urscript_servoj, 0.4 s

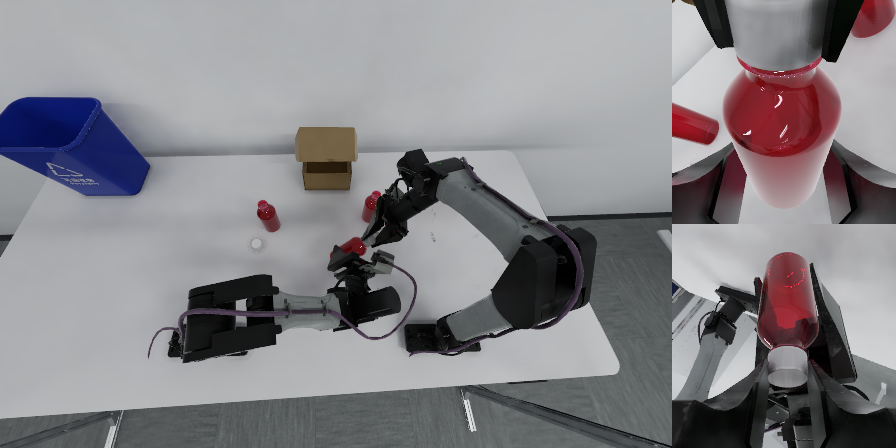R joints 17 97 75 -65 -38 38, 235 -110 163, -15 60 -78, -38 -77 -52, 30. L joints -81 119 63 10 -77 -8, 226 -50 85, 99 0 -17, -10 -79 -60, 56. Camera -1 1 728, 44 -3 -90, -1 -100 3
servoj([0.2975, 1.6961, 1.3088, -1.1402, -0.6668, 0.6572]) # right
rq_move(167) # right
servoj([-1.4077, 2.0718, 1.0983, 0.1775, -1.3370, -0.1322]) # left
rq_move(91) # left

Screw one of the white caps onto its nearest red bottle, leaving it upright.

servoj([0.2635, 1.6156, 1.1644, -1.0993, -0.6548, 1.3904]) # right
rq_move(196) # right
servoj([-1.4098, 2.0682, 1.0817, 0.1957, -1.3409, -0.1331]) # left
rq_move(106) # left
